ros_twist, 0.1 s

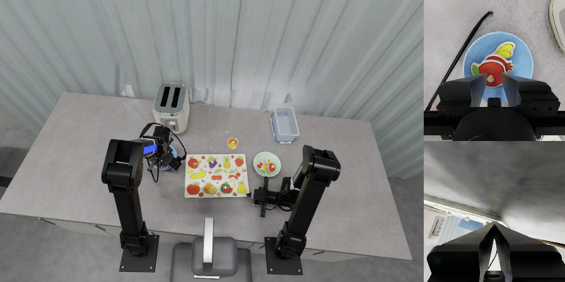R 234 -165 18, 28 79 -54, -95 14 -29, 0. L 385 238 71, 27 11 -96, 82 -54 17, 25. Camera -104 19 1037, 52 -1 -86, 2 -100 2

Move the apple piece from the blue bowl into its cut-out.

right_twist: {linear: {x: 0.000, y: 0.000, z: 0.000}, angular: {x: 0.00, y: 0.00, z: 0.00}}
right_gripper: {position: 0.000}
left_twist: {linear: {x: -0.026, y: -0.015, z: -0.012}, angular: {x: 0.47, y: -0.16, z: -0.57}}
left_gripper: {position: 0.024}
